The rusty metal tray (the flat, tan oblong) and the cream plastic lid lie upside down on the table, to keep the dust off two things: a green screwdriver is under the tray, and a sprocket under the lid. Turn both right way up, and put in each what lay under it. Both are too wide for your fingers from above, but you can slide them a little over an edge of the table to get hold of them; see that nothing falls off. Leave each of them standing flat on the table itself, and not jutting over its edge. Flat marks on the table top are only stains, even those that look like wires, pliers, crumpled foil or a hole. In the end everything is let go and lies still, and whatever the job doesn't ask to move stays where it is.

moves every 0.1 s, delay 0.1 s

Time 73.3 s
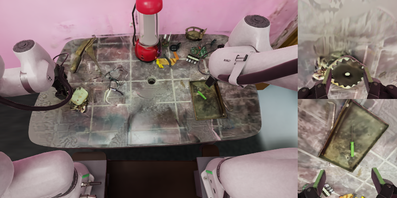C566 R577678351500600500421500439091e583547253 L397701352500600500485500599065e411551274

L517494501
L514495501
L510495501
L510495501
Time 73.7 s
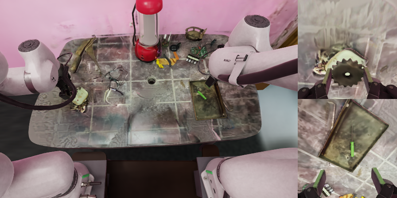C566 R577678351500600500421500439091e583547253 L402700352500600500485500599065e412550273

L510495501
L512495501
L511495502
L509496502
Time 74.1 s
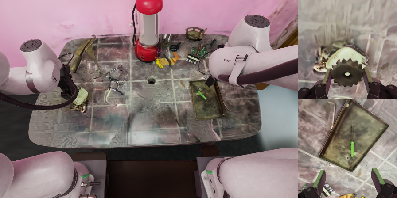C566 R577678351500600500421500439091e583547253 L404700351499600500485500599065e413550272

L506496502
L504496502
L504496502
L504496502
L503497502
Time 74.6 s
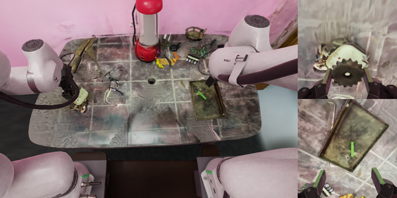C566 R577678351500600500421500439091e583547253 L405699351499600500485500599065e413550272

L501498502
L500499502
L499500502
L499500502
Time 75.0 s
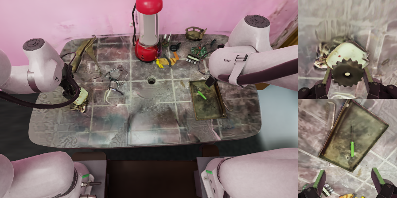C566 R577678351500600500421500439091e583547253 L406699351499600500485500599065e413550271

hold
L500500502
L501500502
hold
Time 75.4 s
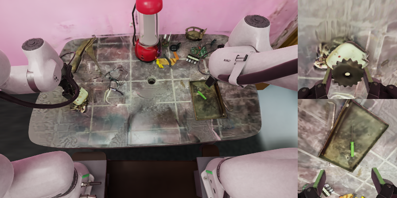C566 R577678351500600500421500439091e583547253 L405698352500600500485500599065e413550271

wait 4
L499506500
L499510500
L499520500
L498530501
L498533503
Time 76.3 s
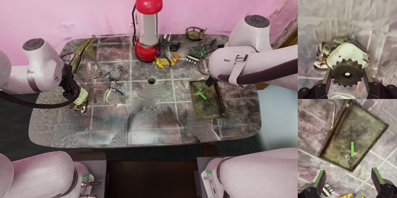C566 R577678351500600500421500439091e583547253 L406700351500600499485501599065e413550273

L497534504
L496527505
L496520506
L495513507
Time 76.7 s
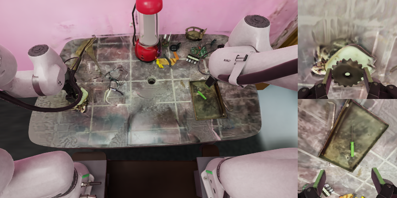C566 R577678351500600500421500439091e583547253 L406707350501600498486502599065e411552279

L495508507503498501490
L495506506503498501490
L495505505503499501490
L496505504502499501522
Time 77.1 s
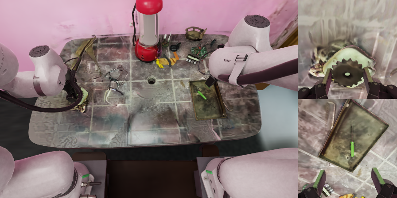C566 R577678351500600500421500439091e583547253 L406709351501600498485502599065e410553281

L497505504502499501522
L497505503502499501522
L498504502501500501516
L499503500500500501507
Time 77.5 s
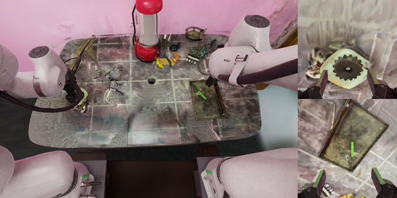C566 R577678351500600500421500439091e583547253 L405709352501600500484501599080e410554282

hold
L501494500
L502487501
L500471500
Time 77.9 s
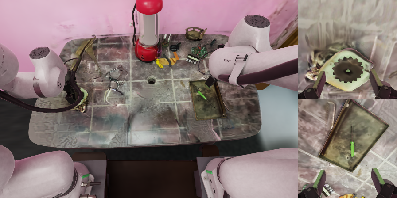C566 R577678351500600500421500439091e583547253 L405710352500600500484500599087e410554282

L498455499
L495437496
L492424493
L492423491
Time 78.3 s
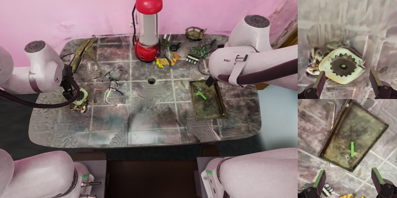C566 R577678351500600500421500439091e583547253 L403701354499600500483499599087e411551276

L492427489
L495444488
L498459488
L501476488499502497500
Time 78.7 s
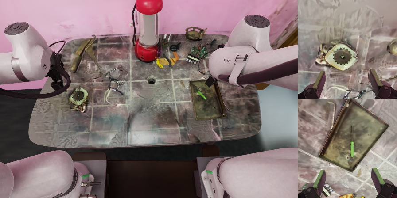C566 R577678351500600500421500439091e583547253 L400683355498600501483498599087e416548261

L502487489498502497500
L503493490498502497500
L503495489498501497500
L503495490498501497500
